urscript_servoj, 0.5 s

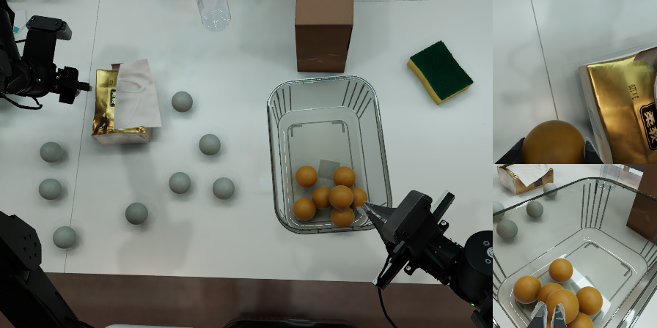R joints 22 60 20 15 -25 -13, 268 -113 135, 60 71 -37, 77 -64 2, 6. L joints 16 126 115 -60 11 26, 493 409 92, 32 -9 -94, -21 -98 2, 33. Camera 150 9 845, 25 9 -96, 3 -100 -8
servoj([0.3803, 1.0406, 0.3438, 0.2552, -0.4339, -0.2308]) # right
rq_move(238) # right
servoj([0.2816, 2.1925, 2.0043, -1.0474, 0.1904, 0.4617]) # left
rq_move(157) # left

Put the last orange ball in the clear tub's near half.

servoj([0.3770, 1.0497, 0.3296, 0.2025, -0.4165, -0.2305]) # right
servoj([0.0306, 2.0401, 1.9827, -1.2705, 0.2088, 0.4814]) # left
rq_move(188) # left
